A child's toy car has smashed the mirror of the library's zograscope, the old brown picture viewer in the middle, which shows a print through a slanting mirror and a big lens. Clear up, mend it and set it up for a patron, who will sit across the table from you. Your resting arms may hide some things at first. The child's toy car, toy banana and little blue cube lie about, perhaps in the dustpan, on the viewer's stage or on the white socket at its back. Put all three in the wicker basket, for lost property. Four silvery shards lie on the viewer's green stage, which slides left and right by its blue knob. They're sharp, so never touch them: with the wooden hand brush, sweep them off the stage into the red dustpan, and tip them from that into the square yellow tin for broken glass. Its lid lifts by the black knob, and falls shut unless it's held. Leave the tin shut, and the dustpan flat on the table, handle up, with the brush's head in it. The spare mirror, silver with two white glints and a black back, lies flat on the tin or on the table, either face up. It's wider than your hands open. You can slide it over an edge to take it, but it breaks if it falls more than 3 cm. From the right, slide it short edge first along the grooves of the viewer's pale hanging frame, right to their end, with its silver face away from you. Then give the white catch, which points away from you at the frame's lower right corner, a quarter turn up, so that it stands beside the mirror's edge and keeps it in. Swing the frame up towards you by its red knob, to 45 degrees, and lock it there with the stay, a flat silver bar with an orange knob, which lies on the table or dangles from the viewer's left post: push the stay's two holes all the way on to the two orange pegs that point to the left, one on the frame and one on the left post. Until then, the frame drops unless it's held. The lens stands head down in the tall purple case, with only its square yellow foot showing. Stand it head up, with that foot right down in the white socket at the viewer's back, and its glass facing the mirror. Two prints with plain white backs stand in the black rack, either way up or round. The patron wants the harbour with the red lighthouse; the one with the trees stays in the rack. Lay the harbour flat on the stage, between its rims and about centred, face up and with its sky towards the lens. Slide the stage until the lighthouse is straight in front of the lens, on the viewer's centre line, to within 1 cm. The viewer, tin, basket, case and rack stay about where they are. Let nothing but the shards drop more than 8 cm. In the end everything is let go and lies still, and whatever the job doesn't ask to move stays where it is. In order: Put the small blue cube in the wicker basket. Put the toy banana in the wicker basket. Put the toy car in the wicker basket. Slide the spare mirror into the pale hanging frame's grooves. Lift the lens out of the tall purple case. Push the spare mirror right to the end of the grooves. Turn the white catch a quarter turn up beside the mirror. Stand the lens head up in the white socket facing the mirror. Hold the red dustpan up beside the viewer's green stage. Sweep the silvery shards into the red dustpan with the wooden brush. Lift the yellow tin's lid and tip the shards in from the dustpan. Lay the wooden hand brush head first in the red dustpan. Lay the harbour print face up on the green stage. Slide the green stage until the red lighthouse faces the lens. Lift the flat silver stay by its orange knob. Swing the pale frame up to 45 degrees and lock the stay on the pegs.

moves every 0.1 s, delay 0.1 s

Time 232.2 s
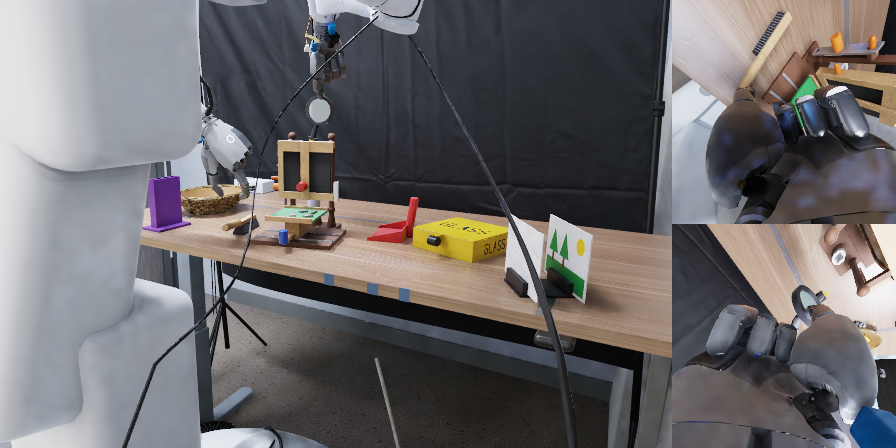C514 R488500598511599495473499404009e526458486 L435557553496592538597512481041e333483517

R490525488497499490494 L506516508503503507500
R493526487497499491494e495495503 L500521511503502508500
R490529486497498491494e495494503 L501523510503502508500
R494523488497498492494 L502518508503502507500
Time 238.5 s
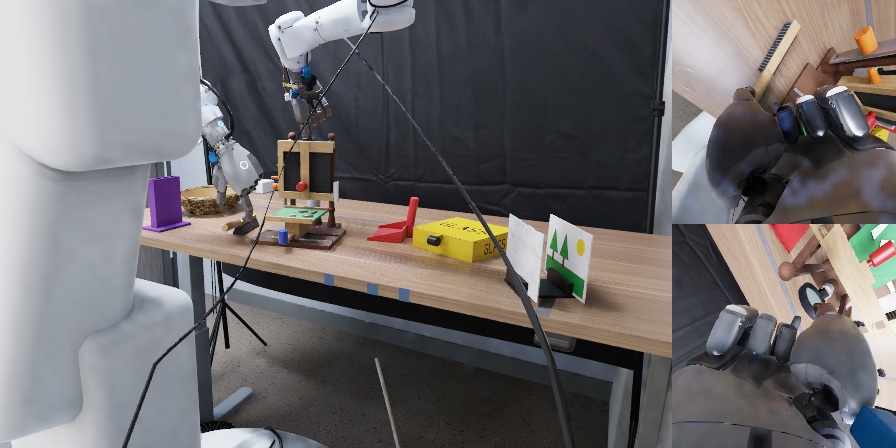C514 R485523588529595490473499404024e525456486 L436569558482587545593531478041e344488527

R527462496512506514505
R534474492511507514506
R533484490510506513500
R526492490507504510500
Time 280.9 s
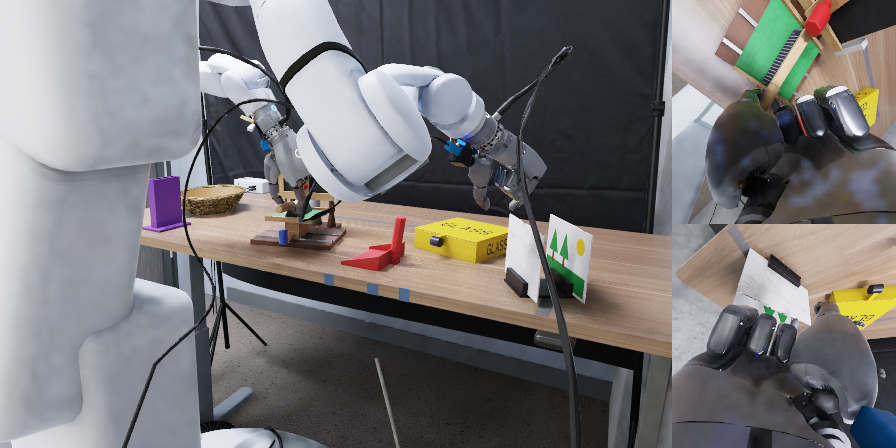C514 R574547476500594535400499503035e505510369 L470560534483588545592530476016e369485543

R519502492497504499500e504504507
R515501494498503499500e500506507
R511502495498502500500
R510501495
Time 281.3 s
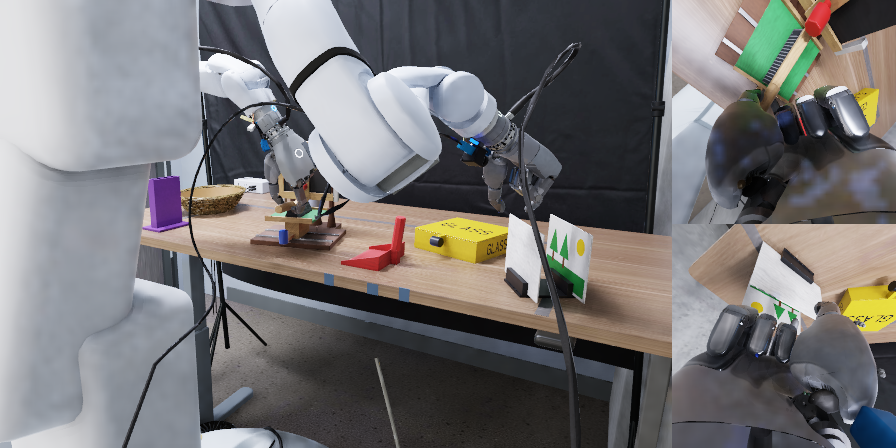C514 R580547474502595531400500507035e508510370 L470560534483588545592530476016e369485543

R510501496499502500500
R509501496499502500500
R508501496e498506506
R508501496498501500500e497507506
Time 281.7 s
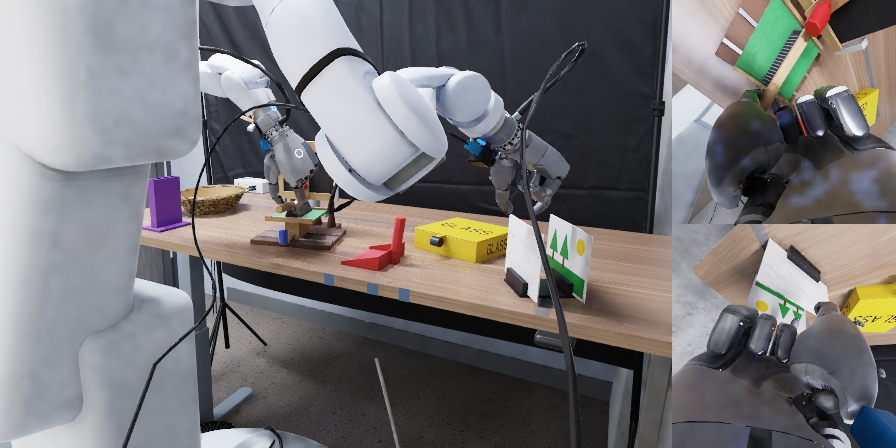C514 R583548472503596529400501508035e509510371 L470560534483588545592530476016e369485543

R506502497
R503500500
hold
hold
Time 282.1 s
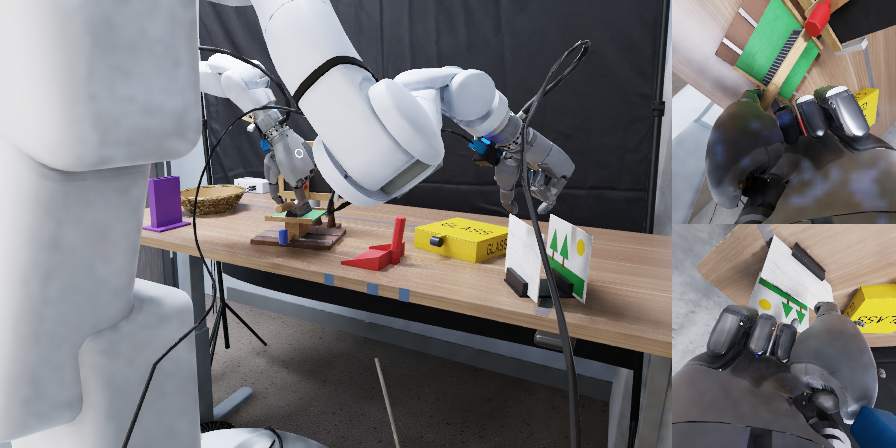C514 R585548472504596527400501508035e508512373 L470560534483588545592530476016e369485543

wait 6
R502510502 L503494498
R503519505 L505488496
R501520506500500501500 L516488488
R499516506 L524492483
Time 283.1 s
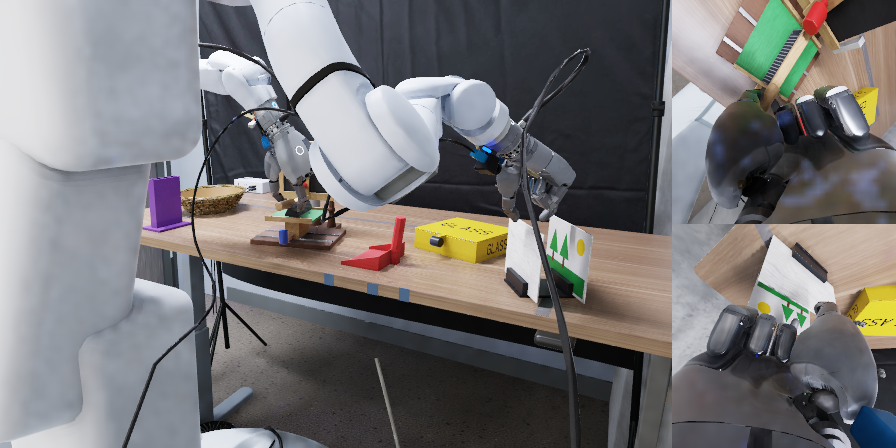C514 R586552472504596527400501509035e507513374 L471558533483587545592530476016e371485543

R500512505 L529492477499502500490
R499513505 L530490477499504500490
R499509504 L522491485500503499490
R499504503 L521497484500503499490
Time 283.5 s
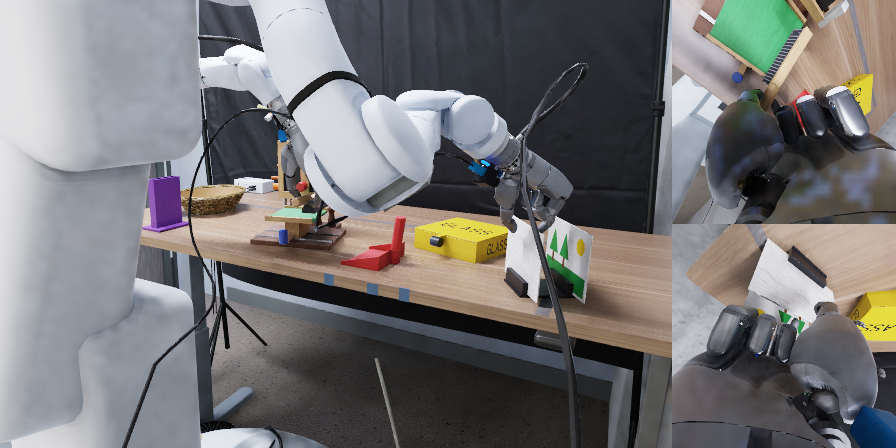C514 R586557474503596527400501510035e506515375 L482554526485588545592530473016e382487544

L524502480500504500490
L529503474500505500490
L519502484500503500490
R500500500501500500466 L517509485500503500490
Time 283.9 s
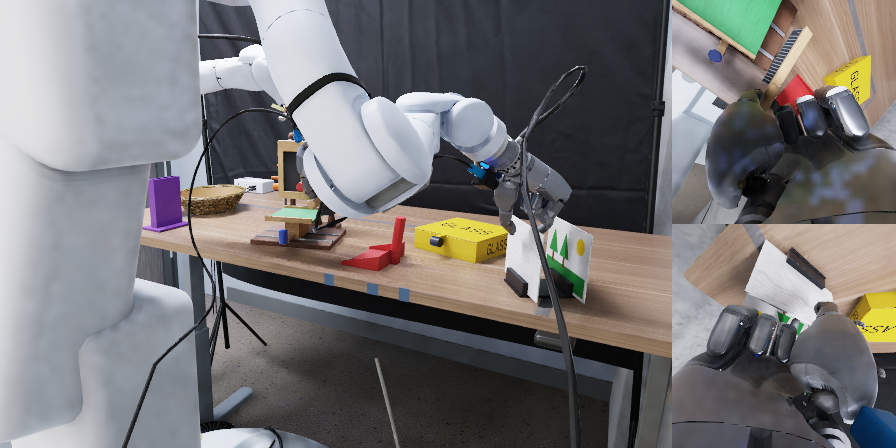C514 R586558474503596527400501509035e506515376 L491554518488588546590529469016e392489544

R500500500501500500466 L521515484500504500490e524503496
R500500499500500500493 L525519475499505501490e530504493
L516513484500503501490
L516514486500503500490
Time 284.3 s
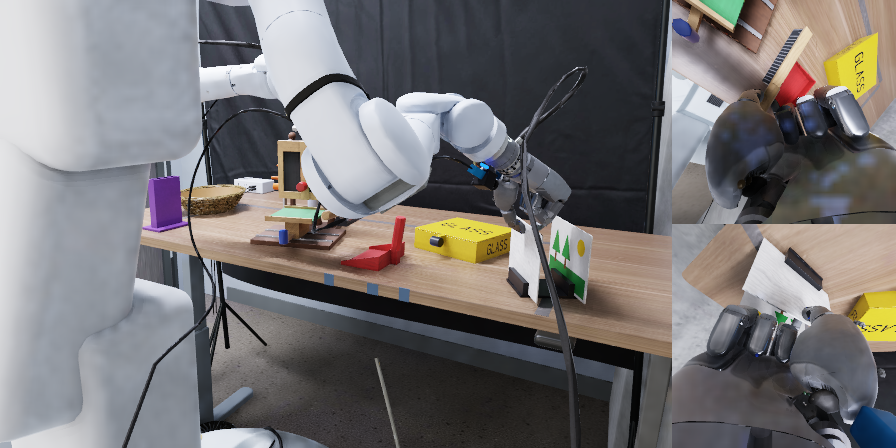C514 R586558475503596528400500509000e505516376 L499559512490588547589529464016e401490542

L520519484501503500490
L521523479500504501490
L514517482499504501490
L511515487500504501490
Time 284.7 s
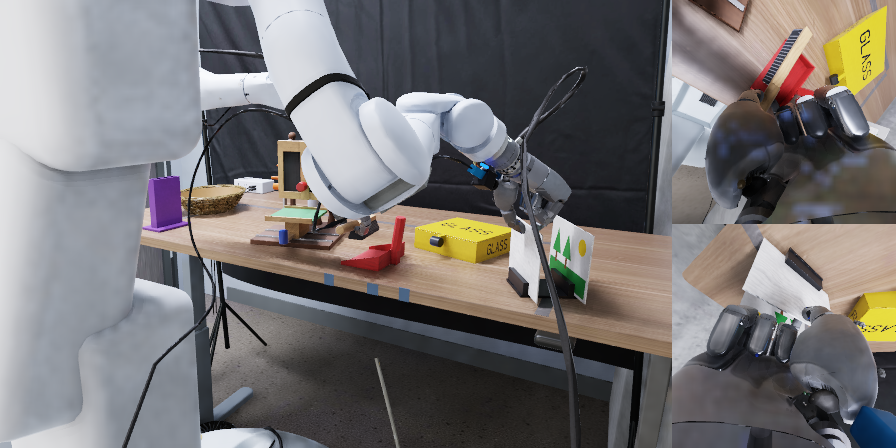C514 R586558475503596528400500509000e505515376 L507565506493588547587529460016e408493538

L511515490501505500490
L510515489501505500490
L508513491500504501490
L507510492500503501490
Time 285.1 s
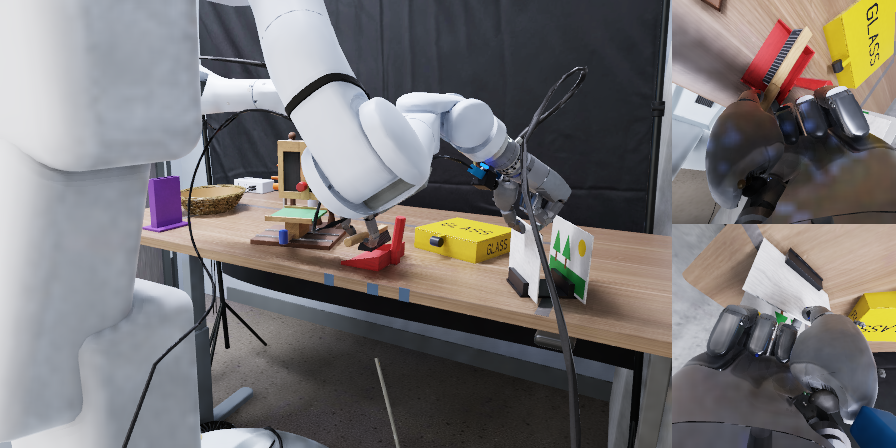C514 R586558475503596528400500509000e505515376 L511570502496587548585529455016e413494536

L504507495
L502507498
L500508499
L499509499
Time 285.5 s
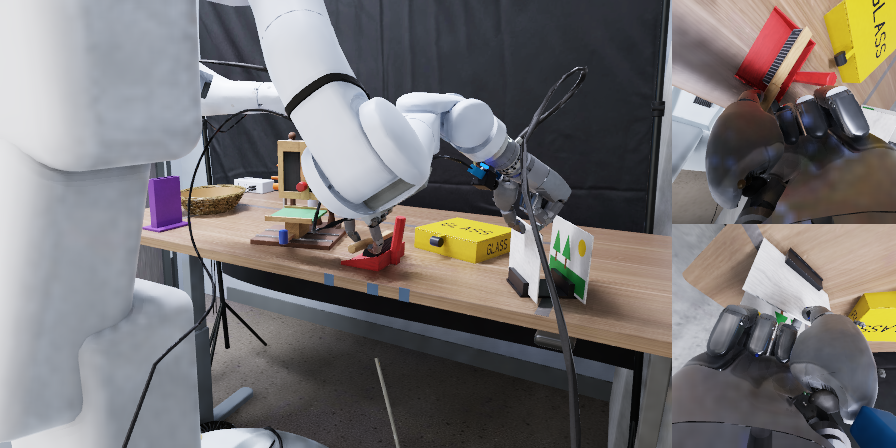C514 R586558475503596528400500509000e505515376 L513573501497587549584529454016e416494534

L499509499
L499509499
L499507499
L499504498
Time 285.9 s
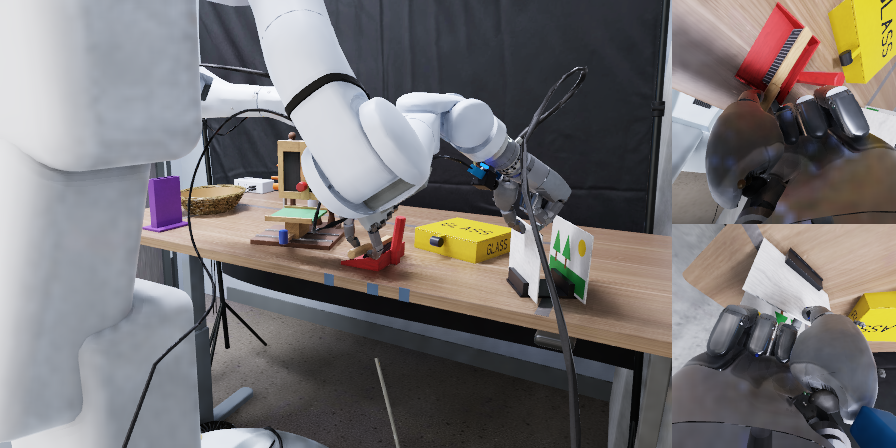C514 R586558475503596528400500509000e506515376 L513576501497587549584529454016e416495534

L500502499
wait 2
R500489500500499500500 L500501499500500500516
R500479500500497500500 L500501499500500500516
R501468501501496499500 L500500500500500500513
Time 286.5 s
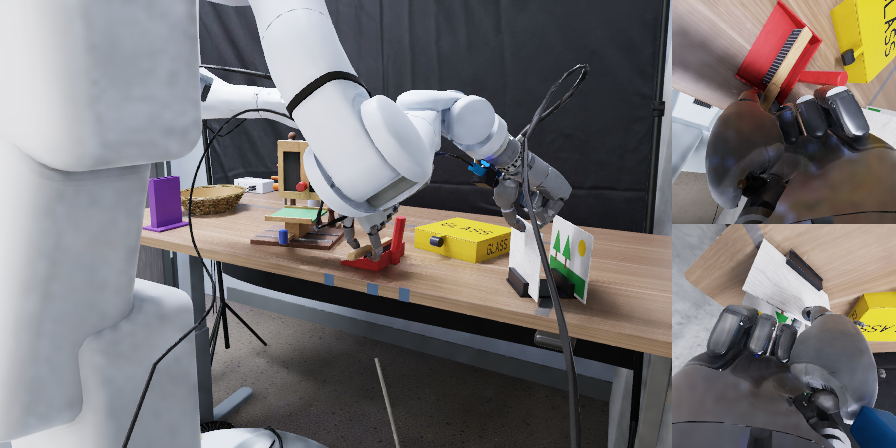C514 R586556474502596528400500508000e506515375 L513576501497587549584529454020e416495533

R500465501501496498500
R495472499503491493500
R489482498504485490500
R477490490503485491500 L500492495
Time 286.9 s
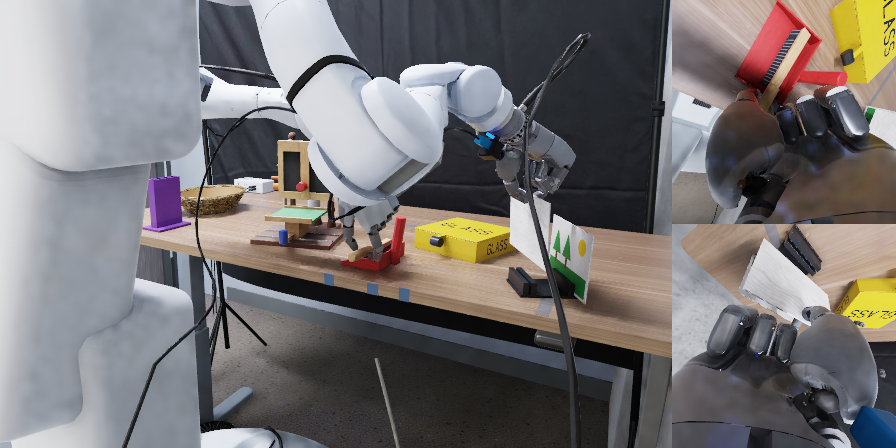C514 R585543475506595531400507497000e505510370 L513576501497587549584529454026e416495533

R471488487502487490500 L500483490
R474492490502491493500 L502482490
R471496493501492496500 L502485496497500501500
R466495497501492496500 L499488500494499502500
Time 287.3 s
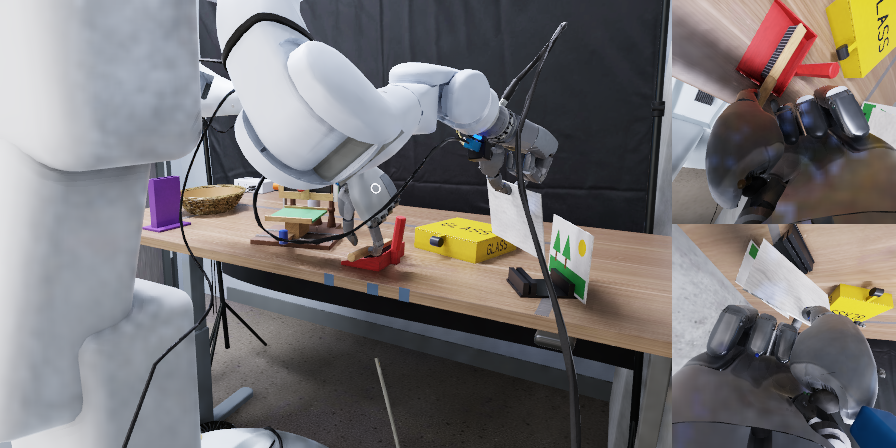C514 R575539472512593536404520481000e491504358 L512572497496588548583529453026e416494533

R460494499501491495500 L499488504494498502500
R471497498501493497500 L499492505496498502500
R470500500500493497500 L495490509495497503500
R467499503500493495500 L491485512492496504500
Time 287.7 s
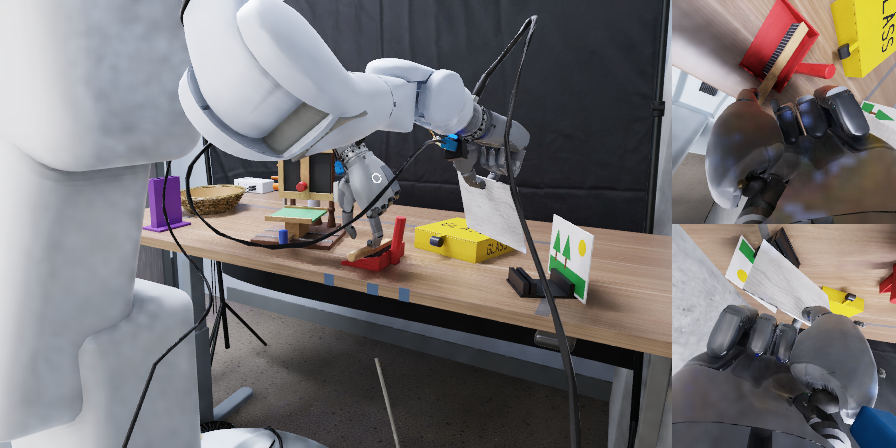C514 R564536472515591539408527472000e483497351 L511568497492591540583528452026e416492535

R458499506500491496500 L490482518491496504500
R468501504500494498500 L494487516495497502500
R470502505500494498500 L490485518494496502500
R465502507501492496500 L483480518491495504500
